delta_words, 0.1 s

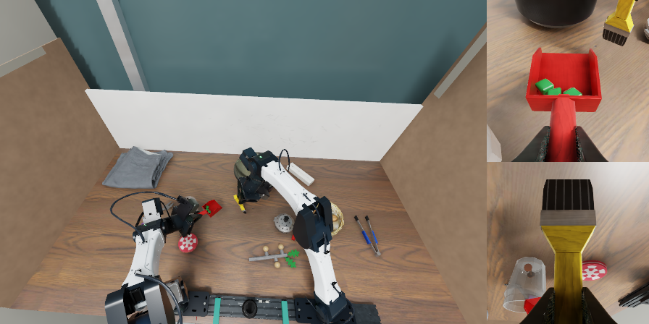R 5 714 427, -40 91 -11, 26 -1 -97, 17. L -161 726 365, 63 53 57, 69 -5 -72, 16. Camera 882, 2 74 67, 100 -2 0

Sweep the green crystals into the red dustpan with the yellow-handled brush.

R right 4 down 8 away 2 cw 1 tipright 2 close 15 L left 31 up 23 near 5 tipaway 7 ccw 3 tipright 1 close 16
